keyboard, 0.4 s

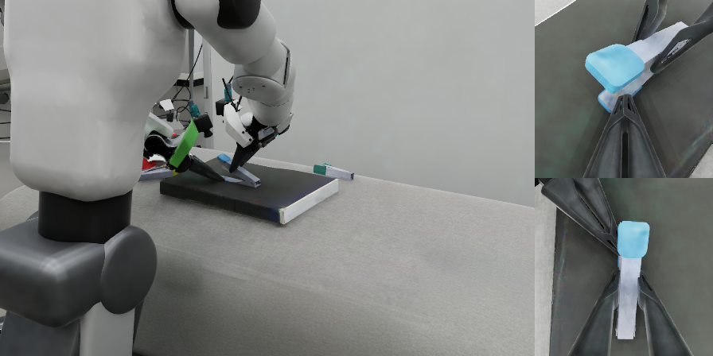R -61 368 1242, -45 78 43, 56 -12 82, 15. L -91 396 1252, 83 54 13, 15 0 -99, 0. Camera 424, 0 30 95, 100 0 0

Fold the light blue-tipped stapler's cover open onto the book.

R> d3 r8 s4 e1 j3 x2
